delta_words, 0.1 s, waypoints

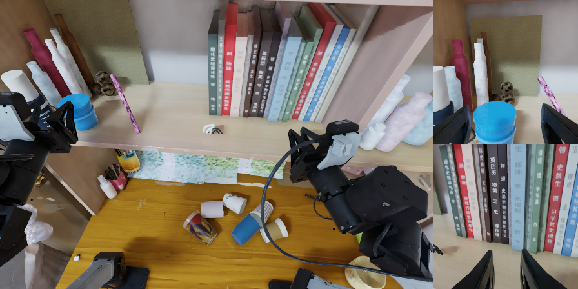R 176 311 315, -27 -11 96, 96 0 27, 26. L -333 271 346, -2 -19 98, 100 0 2, 64. Camera 868, 1 74 68, 100 -1 0

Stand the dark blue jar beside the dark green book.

R right 0 tipaway 0 L left 38 down 8 near 8 tipnear 1 ccw 12 open 1
